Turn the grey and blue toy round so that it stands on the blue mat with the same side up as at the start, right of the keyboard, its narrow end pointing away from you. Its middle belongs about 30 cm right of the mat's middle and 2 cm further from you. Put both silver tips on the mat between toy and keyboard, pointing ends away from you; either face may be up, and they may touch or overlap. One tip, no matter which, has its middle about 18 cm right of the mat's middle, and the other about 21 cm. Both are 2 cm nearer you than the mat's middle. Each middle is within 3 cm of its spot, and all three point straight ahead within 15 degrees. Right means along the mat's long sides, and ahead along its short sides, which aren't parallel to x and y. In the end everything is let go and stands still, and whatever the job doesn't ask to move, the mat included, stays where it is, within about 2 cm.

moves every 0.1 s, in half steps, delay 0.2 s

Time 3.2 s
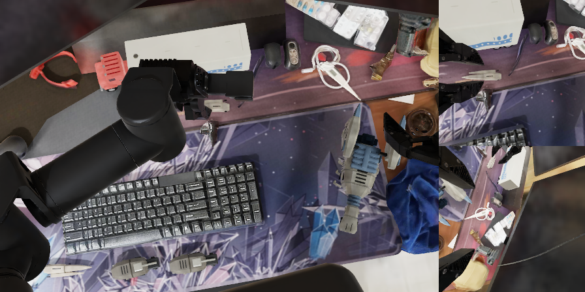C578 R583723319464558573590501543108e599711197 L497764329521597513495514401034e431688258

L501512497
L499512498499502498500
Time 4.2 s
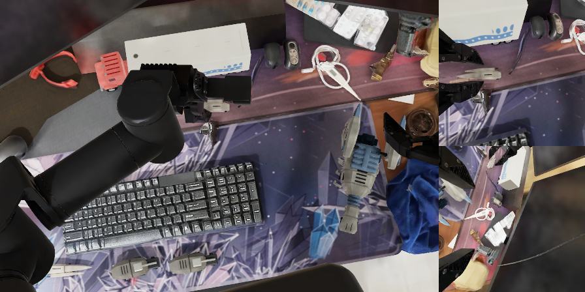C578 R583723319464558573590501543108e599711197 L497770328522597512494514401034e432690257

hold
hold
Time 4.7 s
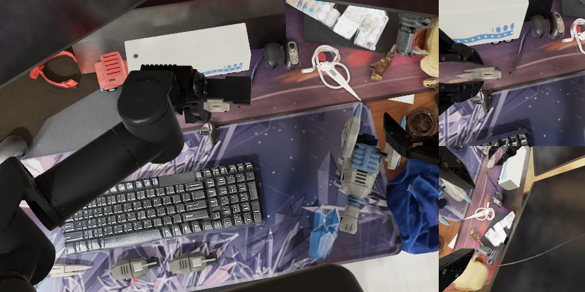C578 R583723319464558573590501543108e599711197 L497770328522597512494514401028e432690257

L497502499500500500479
L497502499500500500479
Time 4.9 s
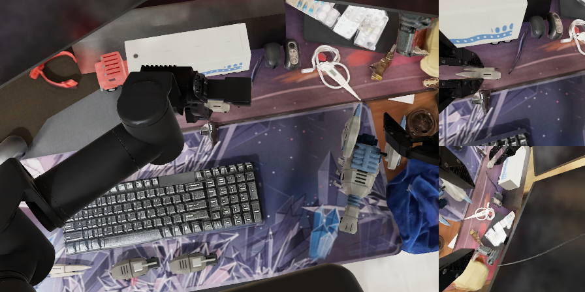C578 R583723319464558573590501543108e599711197 L497770328522597513494514401022e432690256

L497502499498500501479
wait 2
L496484498
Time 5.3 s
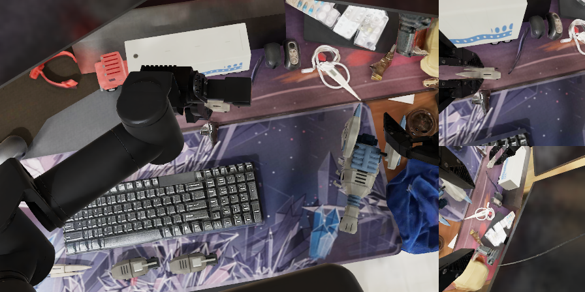C578 R583723319464558573590501543108e599711197 L497770328523597513494514401022e432690256

L496468498
L502426499501504502490
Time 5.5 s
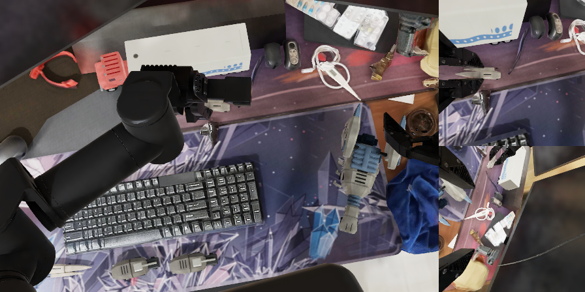C578 R583723319464558573590501543108e599711197 L497770328522597512494514401022e432690256

L507394496503508501490
L539404472503530498490
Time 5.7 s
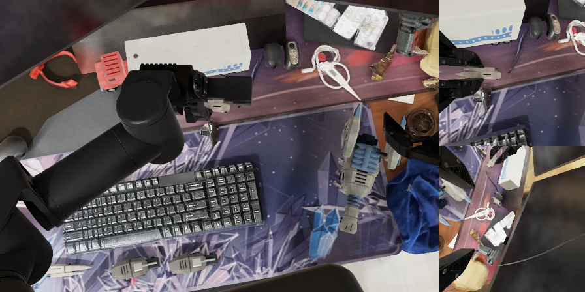C578 R583723319464558573590501543108e599711197 L497766327522597511493513401022e431689257

L564430444502552499490
L578468422501564502490
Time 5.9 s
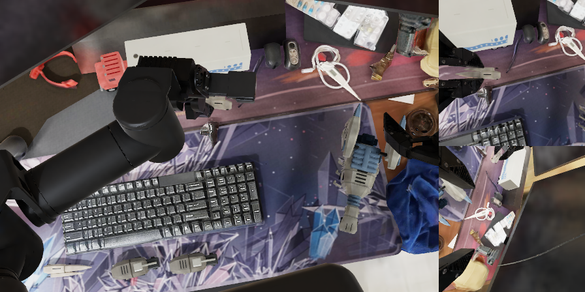C578 R583723319464558573590501543108e599711197 L499756326523597511488514402022e429685258

L580488418501568502490
L585498411499570503490
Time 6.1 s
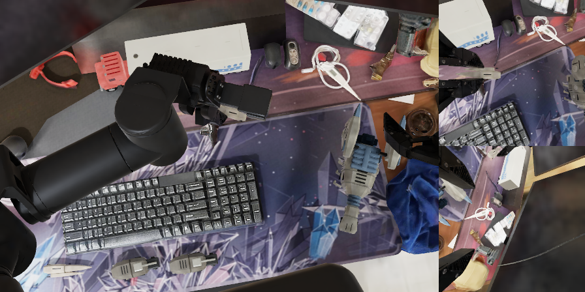C578 R583723319464558573590501543108e599711197 L507750319525597506467515407022e428683259

L585496415501570502490
L585498415500570500490
